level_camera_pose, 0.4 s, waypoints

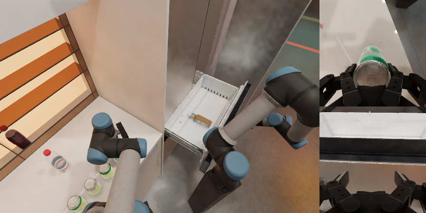R 580 1101 721, -70 57 43, 52 0 86, 85. L -234 902 400, 0 100 0, 51 0 -86, 55. Camera 1313, 0 79 61, 100 0 0
R645775430430557543552500586085 L442726350500600500551500414055

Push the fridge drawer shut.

R648782428432557546556500583085 L441726350500600500551500414015
